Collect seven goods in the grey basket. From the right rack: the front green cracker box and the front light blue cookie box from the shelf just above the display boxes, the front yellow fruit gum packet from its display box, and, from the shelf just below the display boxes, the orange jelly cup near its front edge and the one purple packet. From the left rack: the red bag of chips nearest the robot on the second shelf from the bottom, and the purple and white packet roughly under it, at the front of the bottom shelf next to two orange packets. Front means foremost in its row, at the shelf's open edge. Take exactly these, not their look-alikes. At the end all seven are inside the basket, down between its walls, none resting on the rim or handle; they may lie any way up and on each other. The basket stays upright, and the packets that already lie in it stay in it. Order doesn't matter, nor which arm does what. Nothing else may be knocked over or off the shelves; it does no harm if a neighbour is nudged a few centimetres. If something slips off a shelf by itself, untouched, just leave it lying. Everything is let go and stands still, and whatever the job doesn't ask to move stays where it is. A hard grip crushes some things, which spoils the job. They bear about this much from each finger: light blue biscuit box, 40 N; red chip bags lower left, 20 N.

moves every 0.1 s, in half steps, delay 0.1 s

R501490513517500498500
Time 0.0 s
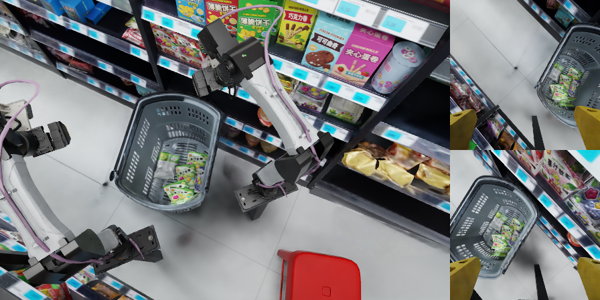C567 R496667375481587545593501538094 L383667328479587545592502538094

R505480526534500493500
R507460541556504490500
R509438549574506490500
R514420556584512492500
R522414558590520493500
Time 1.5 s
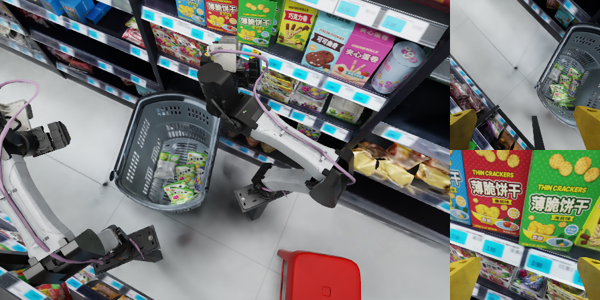C567 R509648386525507597596485476094 L383667328479587545592502538094

R546464535518518520500
R516476520512506511500
R495480505508496508500
R494482501507496506500
R496486499505496505500
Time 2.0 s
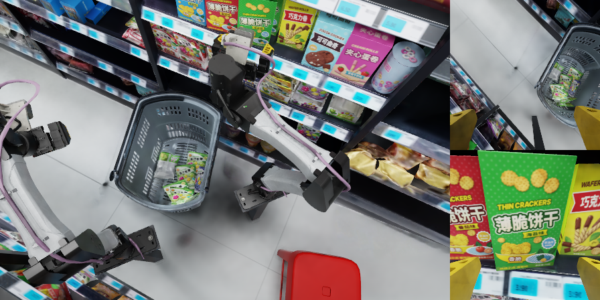C567 R516645391537502593593497463094 L383667328479587545592502538094

R496486499505498503500
R498488500
R498490498
R498494498
hold
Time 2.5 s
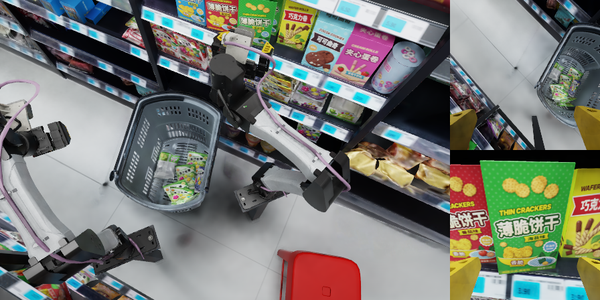C567 R516643391536500593593499464094 L383667328479587545592502538094

hold
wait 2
R500498516500492502500
R500496535500484502500
R508496545500486502500
R512496546500492502500
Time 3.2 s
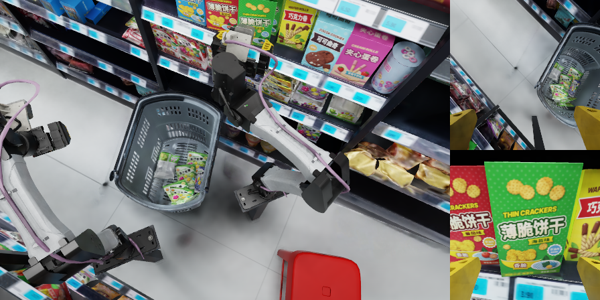C567 R516643393533500594594499467094 L383667328479587545592502538094

R504500538
R502502529498496502500
R503500523
R508496518
R513496515
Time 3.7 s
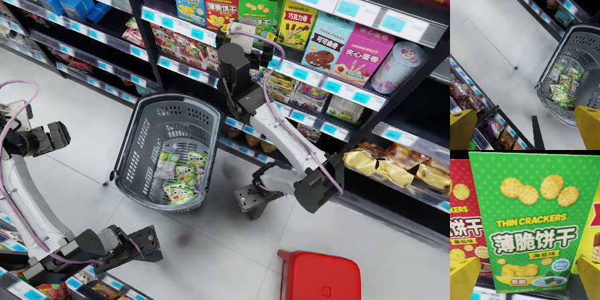C567 R518643399531501595595498469094 L383667328479587545592502538094

R515498514
R515498516
R513496515
R510496519
R508496520502500502500
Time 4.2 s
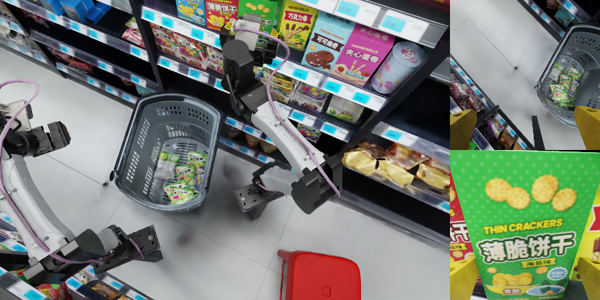C567 R520643401531501595595498469094 L383667328479587545592502538094

R507496522
R507496522501502504500
R504494517503504505493
R503490513503504505493
R504494509503504505486
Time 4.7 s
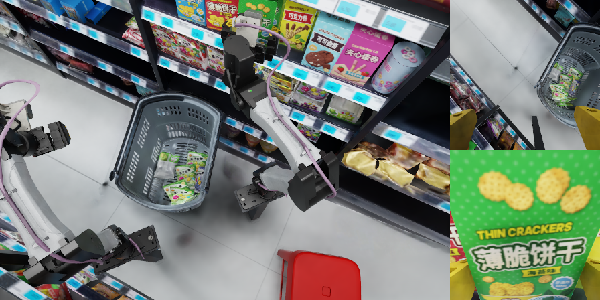C567 R521644404531502595595497469091 L383667328479587545592502538094

R506494508502504502487
R504484501503502505490
R503474497503502505493
R503474497503502505493
R505480497
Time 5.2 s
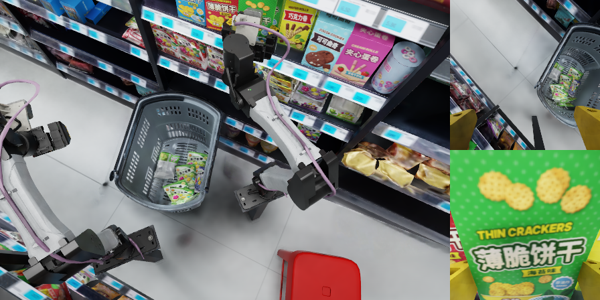C567 R521642405531502595595497469087 L383667328479587545592502538094

R504492499
hold
R504496501
R504496501
R504494501
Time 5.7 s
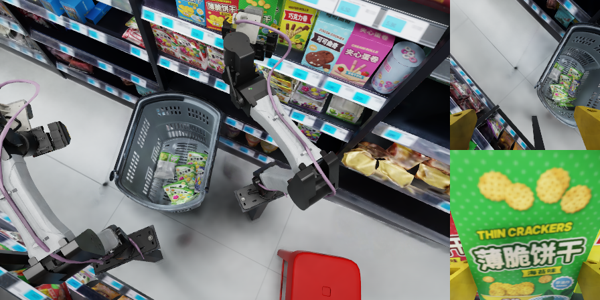C567 R521641404531502595595497469087 L383667328479587545592502538094

R502496500
hold
hold
hold
hold
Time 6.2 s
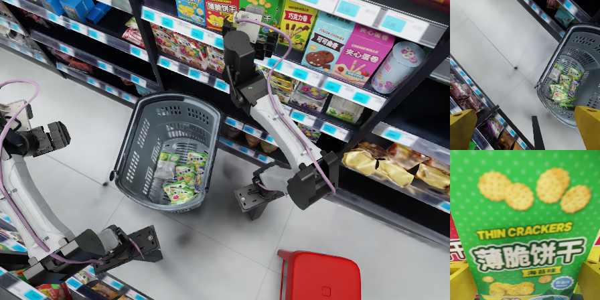C567 R521641404532502595595499468087 L383667328479587545592502538094

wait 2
R496498481
R492496461
R488492434
R490490416
R487502401498502498490
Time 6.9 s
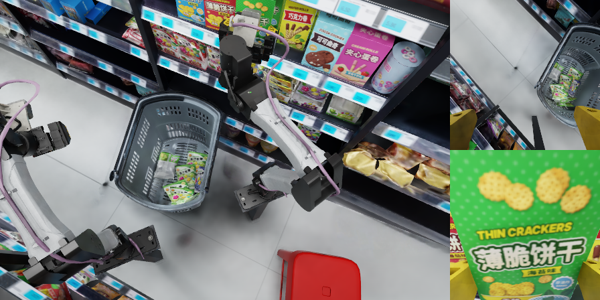C567 R518639399530501595595500470087 L383667328479587545592502538094

R484520396494504492490
R458564431480498469490
R438596466469492448490
R422622499460488430490
R409634512458480421490
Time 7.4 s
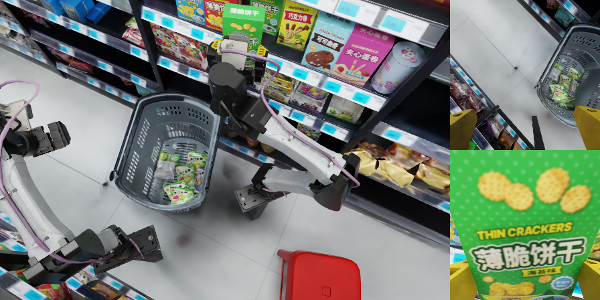C567 R509641383523503597597493477087 L383667328479587545592502538094

R407648520455476418490
R411652521455474418490
R419652521453472424490
R422658519453470428490
R422672517448468431490
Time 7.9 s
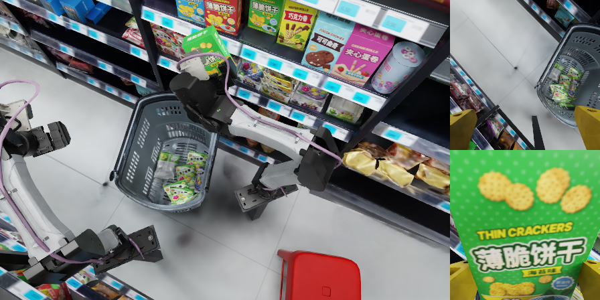C567 R491666389515520597584445498087 L383667328479587545592502538094

R425680516445466432490
R430684511444466438490
R434680510444466447490
R439674507445468455490
R439668507445470461490
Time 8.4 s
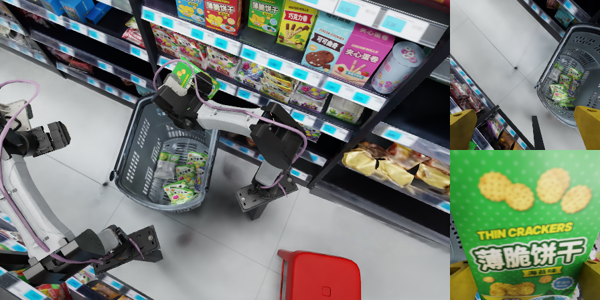C567 R476701392511547587553423535087 L383667328479587545592502538094

R444666504446472467490
R447670500447472472490
R452674495446474478490
R452676493447474482490
R452676493447478488490
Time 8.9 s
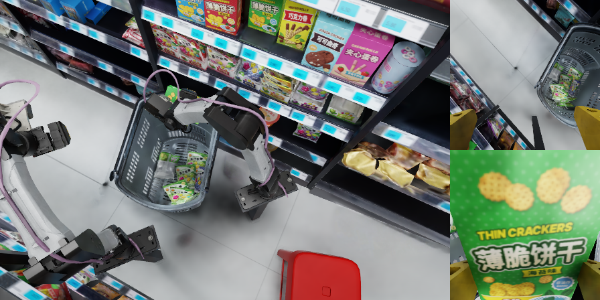C567 R464735393511572568531432567087 L383667328479587545592502538094

R455674492448482493490
R464678488451488499490
R472680486451494501490
R482682482452500504490
R484682480454506506490
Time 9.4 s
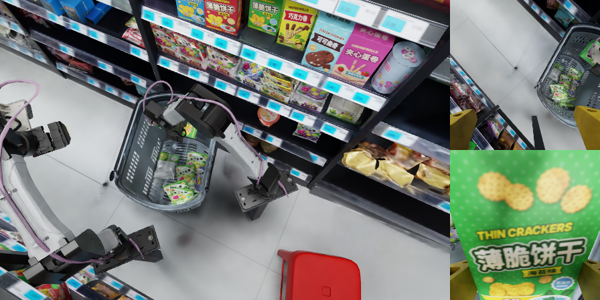C567 R455769394510589545524454585087 L383667328479587545592502538094

R490682479457510511490
R495682478458516513490
R499684479462520516490
R500684480465522519490
R504676480471522518490
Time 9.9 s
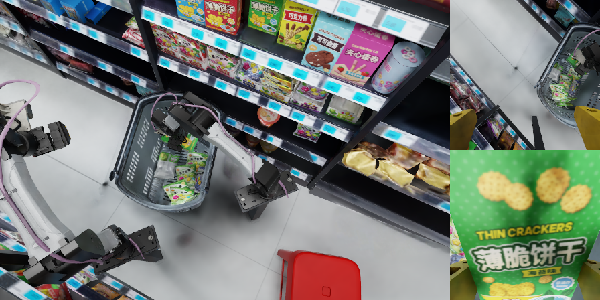C567 R451805394505597524534476591087 L383667328479587545592502538094

R508668483476520515490
R510638482484512509490
R513614480487508505490
R515582477490502500490
R515566479490502500490
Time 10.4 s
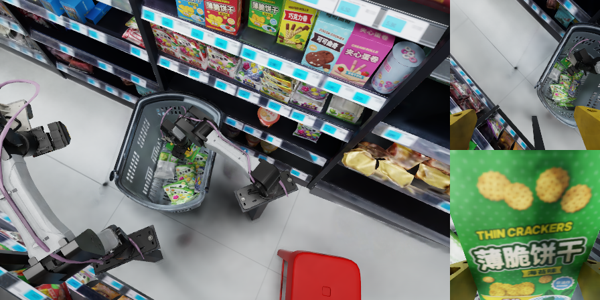C567 R450833394499599517544486589087 L383667328479587545592502538094

R519544478491500496490
R522532476489500495490
R526528473489500493514
R529530472489500493509
R531528470489500493507
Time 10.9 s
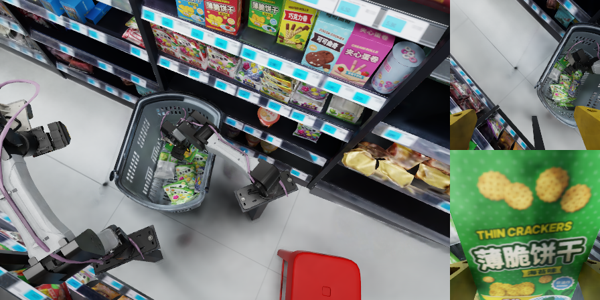C567 R448837395496598517545486588091 L383667328479587545592502538094

R531528470489500493500
R531526470489500493500
R531526470489500493500
R531524472489500493500
R528520476491500494500
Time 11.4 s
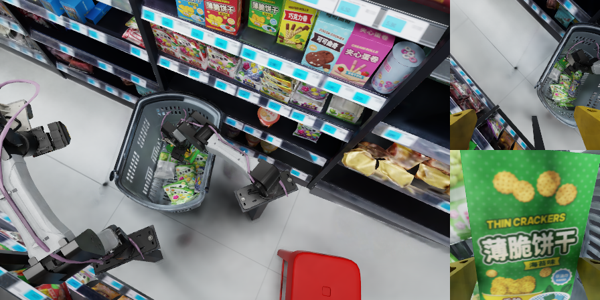C567 R449838395497599517545486588094 L383667328479587545592502538094

R524518477491500494500
R521516478491500494500
R517512481493500494500
R514508485495500495500
R511504488495500495500
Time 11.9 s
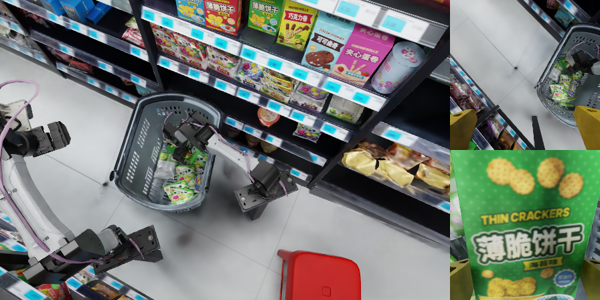C567 R451840394497599515545488588094 L383667328479587545592502538094

R508502490
R506502493
R503502495
hold
hold
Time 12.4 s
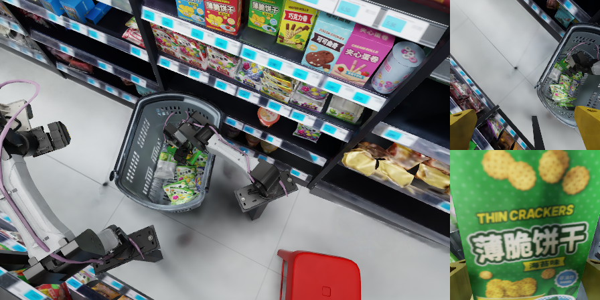C567 R452840392499599513545489589094 L383667328479587545592502538094

R497498503
R495496505
R492496506
R492494508
R492494508
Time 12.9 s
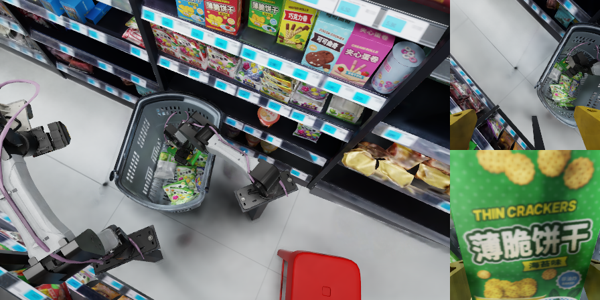C567 R453841391500599512545489589094 L383667328479587545592502538094

R492494510
R492494508
R492464506
R491436504
R498384498502496498500
R490336510504494499500
R479298522508488502500
R473284531512482503500
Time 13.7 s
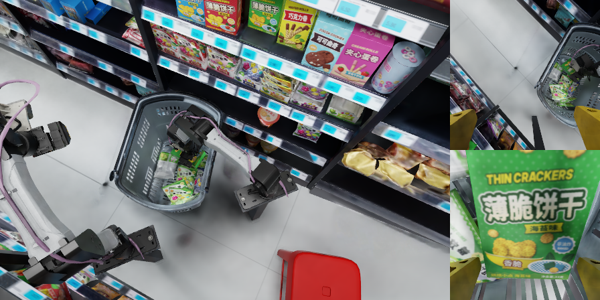C567 R462830384508600505544492589094 L383667328479587545592502538094

R487290522512476501500
R511304507510474494500
R530314494508474492500
R537316490510474490500
R539312492513476495500
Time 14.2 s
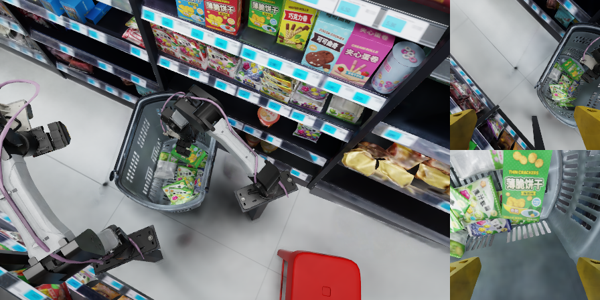C567 R464794384509599508535490593094 L383667328479587545592502538094

R539310499517480498500
R548312498520490500500
R558318499522498501500
R573324494524510501500
R583328496528518502500
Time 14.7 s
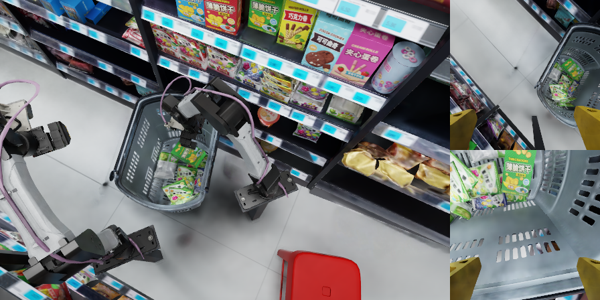C567 R473760380508598516529483594094 L383667328479587545592502538094

R591332498533528507500
R595334499537534510500
R597336497541540517500
R597338497545544520500
R597338497550546525500
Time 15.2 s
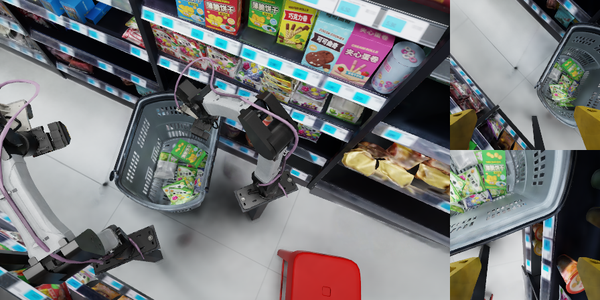C567 R489728378504594533546469583094 L383667328479587545592502538094

R597340499553548530500
R598348499556548533500
R598352499558548535500
R595360497560546536500
R593362496559546538500
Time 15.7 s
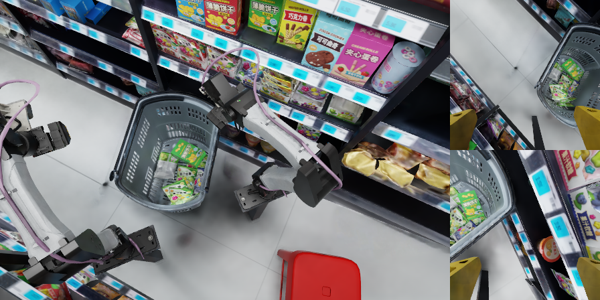C567 R506698376497579561574461555094 L383667328479587545592502538094

R595366497562548536500
R597366497564550537500
R599364496566552535500
R602360494568554536500
R604354493572556535500
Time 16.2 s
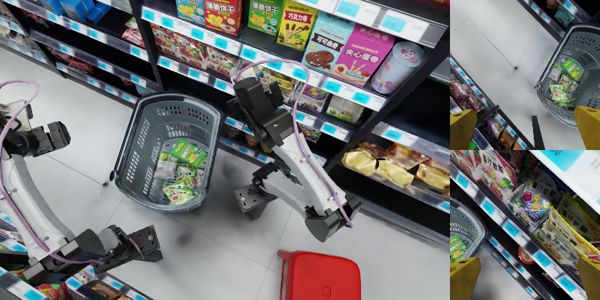C567 R524677373503555583592466519094 L383667328479587545592502538094

R607352489574558535500
R609348479577560533500
R613344470578562534500
R610350467577560530500
R608356465576558527500
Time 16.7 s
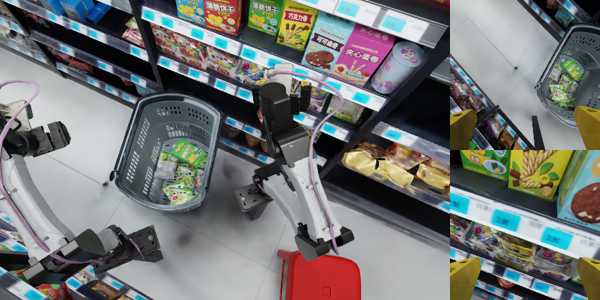C567 R543661371529529591595480477094 L383667328479587545592502538094

R582384492561540520500
R558408517548520513500
R524428522538502506500
R500440518530492503500
R486446507527488500500
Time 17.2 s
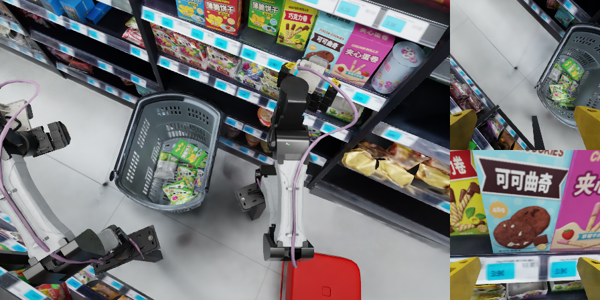C567 R559651371551516585586495450094 L383667328479587545592502538094

R491448496527494498500
R495450493525498497500
R500452490523500497500
R500458490521500499500
R502466492516502500500
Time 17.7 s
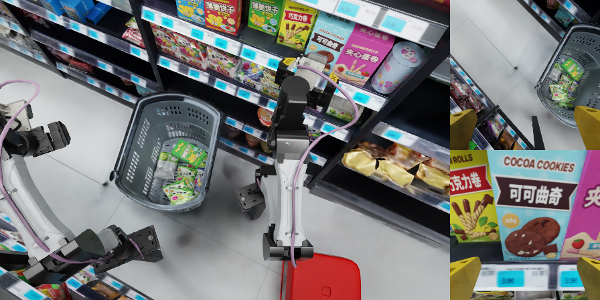C567 R557648372547511588588498453094 L383667328479587545592502538094

R501478496511502498500
R500490498
hold
hold
R502504498
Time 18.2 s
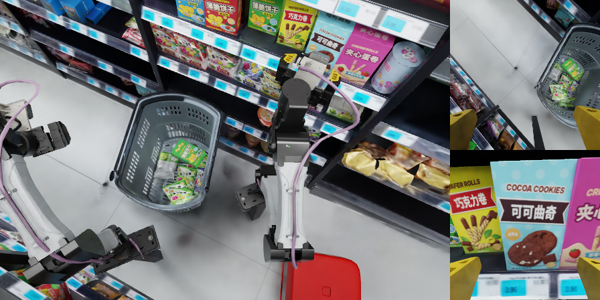C567 R557644372546504588589501453094 L383667328479587545592502538094

R502506500
R500506500
R500506500
hold
hold
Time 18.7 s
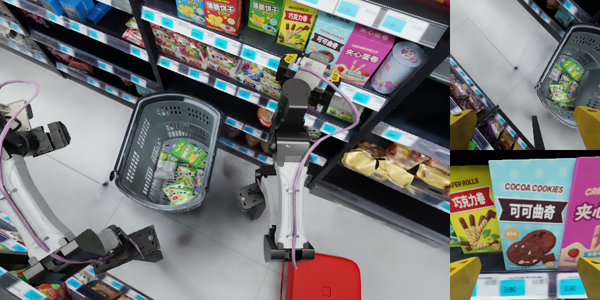C567 R557644372547505588588501453094 L383667328479587545592502538094

hold
R497500512498490500500
R493498523498482498500
R499498531500482498500
R500498539500480498500
R505500542500482498500
R511500543500486498500
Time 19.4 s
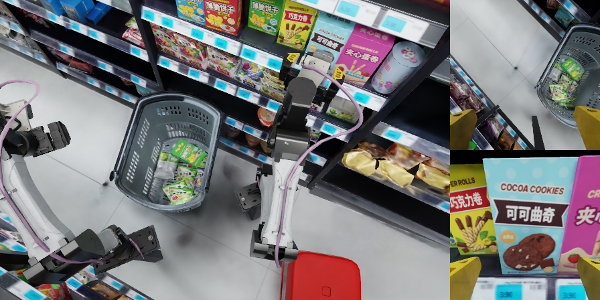C567 R559644374544505589590499455094 L383667328479587545592502538094

R509496541502490498500
R508492539504494499500
R508492537504496499500
R511490533
R513492534
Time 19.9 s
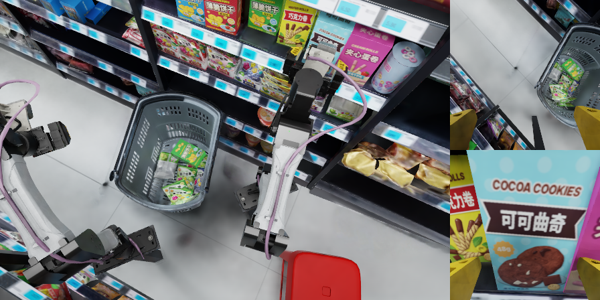C567 R562645380542506590591499458094 L383667328479587545592502538094

R515494532
R515494524502502500495
R513496515502504500495
R508496508500504500490
R505496505502504500490
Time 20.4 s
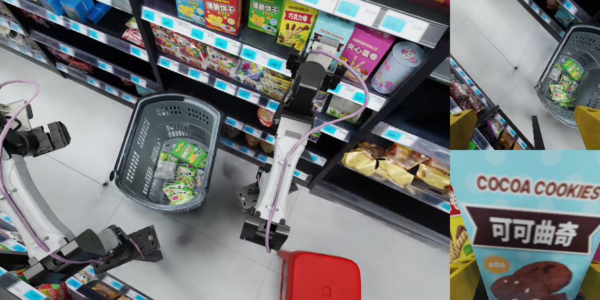C567 R564646384543507590590499457089 L383667328479587545592502538094

R499484504502500500490
R489474502503494503490
R489474502503494503490
R491474502504494501493
R491474502506496501494
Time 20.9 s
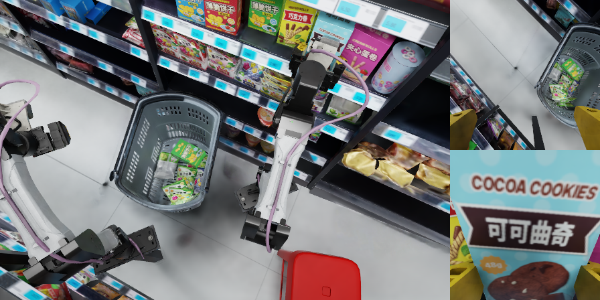C567 R564646384544508589590498456077 L383667328479587545592502538094

R493474503506496501495
R493474503506496501495
R496474501506496501505
R496478501506496501500
R496484499506498501500
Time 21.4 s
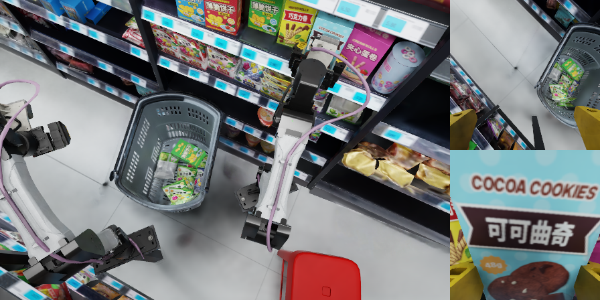C567 R563644384543507590590499457077 L383667328479587545592502538094

R500492500
R502496498
R502496498
R500496500
R500496500
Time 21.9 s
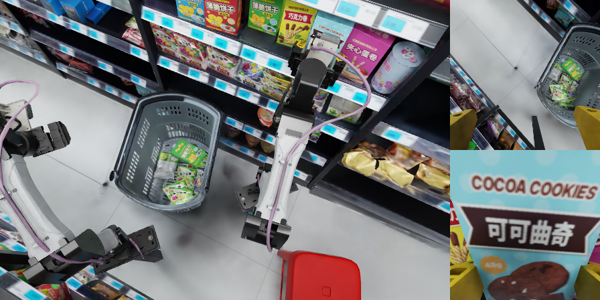C567 R563644384542507591591500458077 L383667328479587545592502538094

R500496500
R502496498
R502496498
hold
hold
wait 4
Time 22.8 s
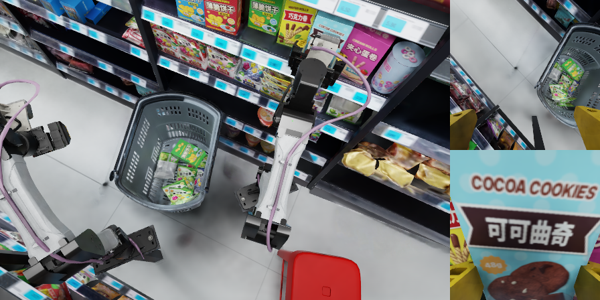C567 R563643384542506591591500458077 L383667328479587545592502538094

hold
R485498486
R470496471500496500500
R453496453498494500500
R446500439496494501500
R443506432494494501500
R448512431491498502500
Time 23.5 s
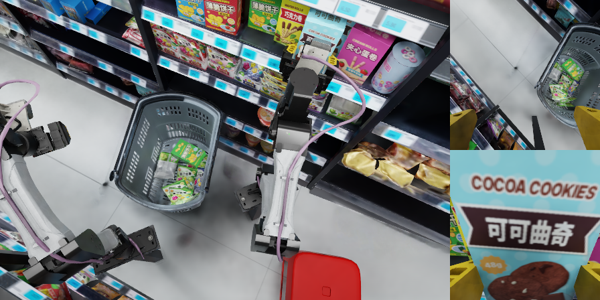C567 R554639377535501594594501465077 L383667328479587545592502538094

R437530459482482496500
R426540483475468490500
R416546498471456481500
R399548504470446477500
R380558506467436474500
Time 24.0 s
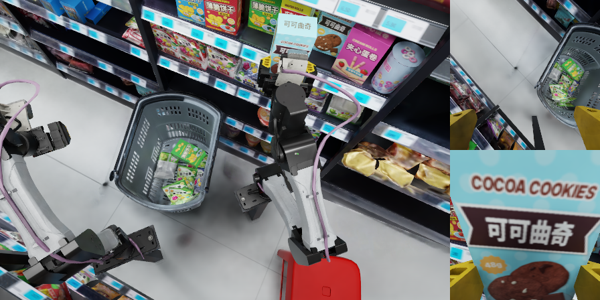C567 R537640371512504599599499488077 L383667328479587545592502538094

R369572510463430471500
R366598511454432465500
R367614509451432462500
R372634506446436457500
R382644506445442453500
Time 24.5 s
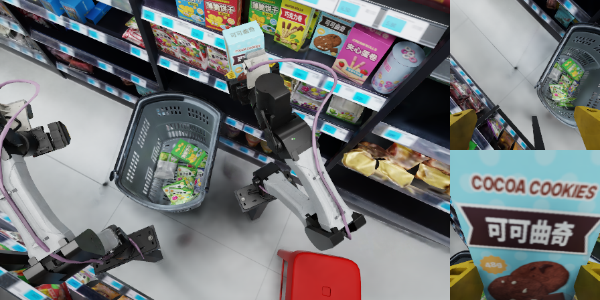C567 R513652374473526593594486531077 L383667328479587545592502538094

R392658505444446449500
R399668502445450445500
R410676500445452445500
R417680496447452443500
R424682493449452445500
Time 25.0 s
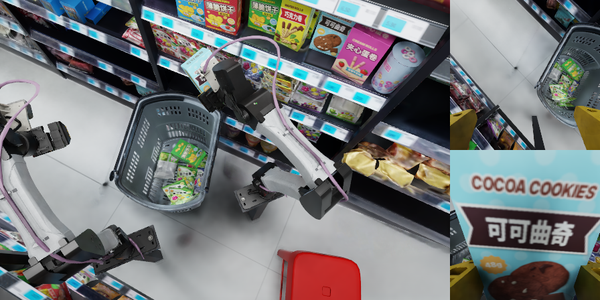C567 R491681379462565566573477564077 L383667328479587545592502538094

R428678490452452448500
R428674490457452454500
R428666494462452459500
R424654501470452469500
R421648507475452474500
